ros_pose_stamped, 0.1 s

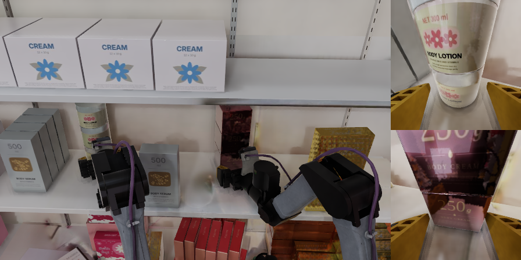R 484 26 35, 93 37 -8, 37 -93 -1, 92. L 509 469 41, 89 44 -6, 44 -90 -1, 92. Camera -348 123 662, 86 3 -51, 4 -100 0
right_pose: {position: {x: 0.4836, y: 0.0256, z: 0.0352}, orientation: {x: -0.721, y: -0.135, z: -0.667, w: 0.132}}
right_gripper: {position: 0.0921}
left_pose: {position: {x: 0.5088, y: 0.4694, z: 0.0413}, orientation: {x: -0.711, y: -0.163, z: -0.665, w: 0.160}}
left_gripper: {position: 0.0923}

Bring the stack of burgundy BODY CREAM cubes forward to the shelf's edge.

right_pose: {position: {x: 0.4837, y: 0.0268, z: 0.0321}, orientation: {x: -0.723, y: -0.136, z: -0.665, w: 0.128}}
right_gripper: {position: 0.0926}
left_pose: {position: {x: 0.5089, y: 0.4706, z: 0.0380}, orientation: {x: -0.713, y: -0.169, z: -0.662, w: 0.159}}
left_gripper: {position: 0.0928}
